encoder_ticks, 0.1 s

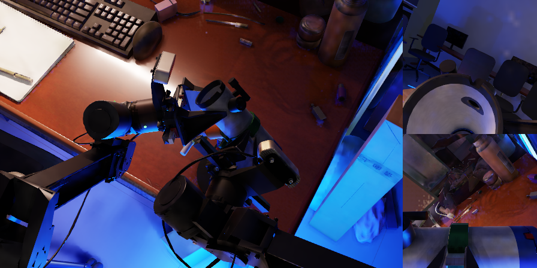R joints 62 97 79 -29 78 91, 332 -54 256, 92 -34 -18, -37 -63 -69, 16. L joints -20 115 69 80 65 -55, 389 -8 269, 4 -97 22, -90 6 42, 56. Camera 2 -4 879, 48 4 -88, 2 -100 -3
2754,3146,2947,1712,2934,3080,16,1817,3360,2833,2958,2782,1423,56

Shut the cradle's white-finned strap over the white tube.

2755,3147,2944,1712,2928,3075,12,1817,3360,2833,2958,2782,1423,15
